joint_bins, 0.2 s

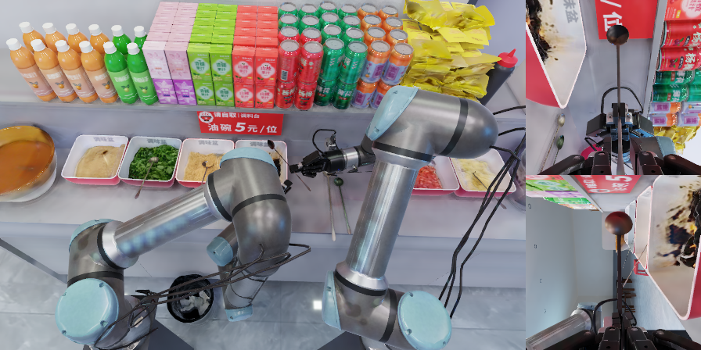R joints 74 -44 97 -53 -31 90, 487 -110 169, -27 96 0, 0 0 -100, 5. L joints 15 -26 127 -278 -56 90, 417 -86 171, 77 -64 -4, 2 -4 100, 23. Camera -132 1 1052, 56 -1 -83, 2 -100 3

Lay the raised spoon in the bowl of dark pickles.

128 128 128 128 128 128 0 128 128 127 127 127 127 68
